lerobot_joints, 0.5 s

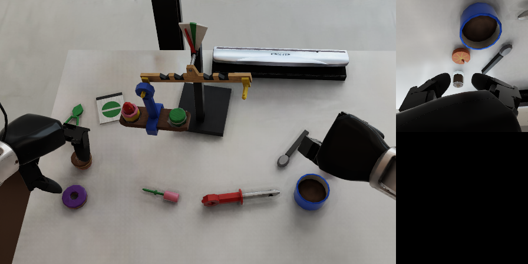R joints -38 -73 62 12 -61 -9 -36, 324 -226 65, 47 -15 -87, 29 96 0, 31, tips -14 58 126, -14 97 123, -48 37 56. L joints -41 65 -55 28 5 -25 -3, 310 198 52, -29 -40 -87, 82 -57 -1, 50, tips 26 55 123, 29 115 129, 51 42 48. Camera -3 -26 708, 50 2 -87, -2 -100 -4
{"right_j1.pos": -38.2, "right_j2.pos": -72.5, "right_j3.pos": 61.9, "right_j4.pos": 11.9, "right_j5.pos": -61.1, "right_j6.pos": -8.9, "right_j7.pos": -36.4, "right_grip.pos": 33, "right_thumb_x.pos": -13.5, "right_thumb_y.pos": 58.3, "right_thumb_z.pos": 125.8, "right_index_x.pos": -14.1, "right_index_y.pos": 97.2, "right_index_z.pos": 123.3, "right_middle_x.pos": -48.0, "right_middle_y.pos": 36.6, "right_middle_z.pos": 56.1, "left_j1.pos": -41.3, "left_j2.pos": 65.1, "left_j3.pos": -55.5, "left_j4.pos": 28.0, "left_j5.pos": 5.1, "left_j6.pos": -24.7, "left_j7.pos": -2.7, "left_grip.pos": 53, "left_thumb_x.pos": 26.4, "left_thumb_y.pos": 55.2, "left_thumb_z.pos": 122.9, "left_index_x.pos": 28.6, "left_index_y.pos": 115.1, "left_index_z.pos": 129.0, "left_middle_x.pos": 50.8, "left_middle_y.pos": 42.5, "left_middle_z.pos": 47.6}

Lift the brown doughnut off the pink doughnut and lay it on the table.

{"right_j1.pos": -38.2, "right_j2.pos": -72.5, "right_j3.pos": 61.9, "right_j4.pos": 11.9, "right_j5.pos": -61.1, "right_j6.pos": -8.9, "right_j7.pos": -36.4, "right_grip.pos": 38, "right_thumb_x.pos": -13.5, "right_thumb_y.pos": 58.5, "right_thumb_z.pos": 125.8, "right_index_x.pos": -14.0, "right_index_y.pos": 96.9, "right_index_z.pos": 123.3, "right_middle_x.pos": -48.0, "right_middle_y.pos": 36.6, "right_middle_z.pos": 56.1, "left_j1.pos": -42.4, "left_j2.pos": 62.5, "left_j3.pos": -53.8, "left_j4.pos": 23.8, "left_j5.pos": 1.7, "left_j6.pos": -6.2, "left_j7.pos": -3.5, "left_grip.pos": 60, "left_thumb_x.pos": 26.1, "left_thumb_y.pos": 56.1, "left_thumb_z.pos": 122.9, "left_index_x.pos": 28.4, "left_index_y.pos": 114.4, "left_index_z.pos": 129.0, "left_middle_x.pos": 50.8, "left_middle_y.pos": 42.5, "left_middle_z.pos": 47.5}
